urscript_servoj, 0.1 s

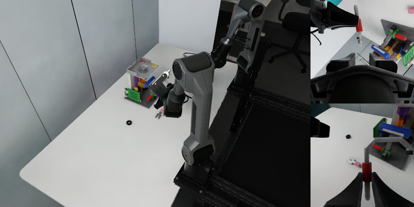R joints 48 95 -19 9 -34 3, 249 -67 122, 60 52 -61, 59 -80 -11, 15. L joints -31 100 -20 28 -58 -54, 261 33 179, 51 -79 -33, 45 58 -68, 27. Camera -106 758 851, 37 -63 -69, -86 -51 0
servoj([0.8342, 1.6565, -0.3346, 0.1541, -0.5925, 0.0478]) # right
rq_move(216) # right
servoj([-0.5356, 1.7508, -0.3443, 0.4826, -1.0134, -0.9367]) # left
rq_move(186) # left

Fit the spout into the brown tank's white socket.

servoj([0.8707, 1.6948, -0.3870, 0.0381, -0.6899, 0.1413]) # right
rq_move(255) # right
rq_move(188) # left
